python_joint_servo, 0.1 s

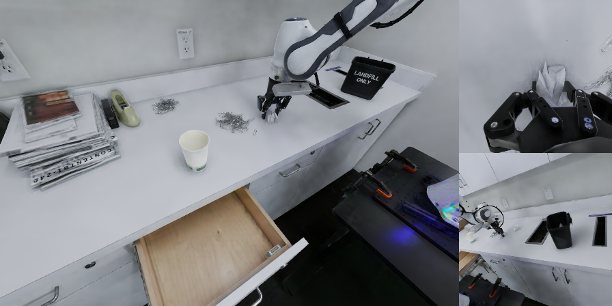R joints 16 36 0 -108 0 144 34, 181 -611 14, 0 0 -100, 94 -33 0, 55. Camera 731 -171 448, -44 -56 -70, -82 57 6
arm.servo_j([0.284, 0.627, 0.005, -1.879, 0.005, 2.519, 0.599])
arm.gripper.move(0.055)

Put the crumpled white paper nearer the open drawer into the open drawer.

arm.servo_j([0.282, 0.624, 0.004, -1.881, 0.005, 2.518, 0.597])
arm.gripper.move(0.014)
